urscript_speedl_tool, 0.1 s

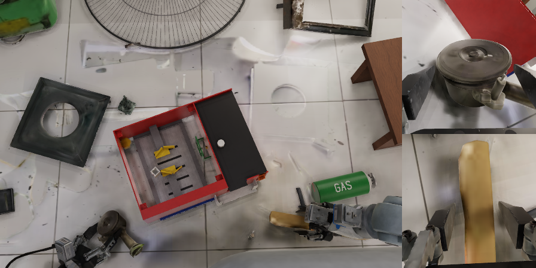R 256 1151 113, -50 86 8, 18 1 98, 50. L -237 1141 101, 56 30 77, 73 -62 -29, 84. Camera 1183, 0 96 30, 100 0 0

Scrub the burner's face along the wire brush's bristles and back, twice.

speedl(in_tool([-0.001, -0.005, 0.014, 0.00, 0.00, 0.00]), a=5) # right
rq_move(139) # right
speedl(in_tool([0.006, -0.003, 0.017, 0.00, 0.00, 0.00]), a=5) # left
rq_move(53) # left
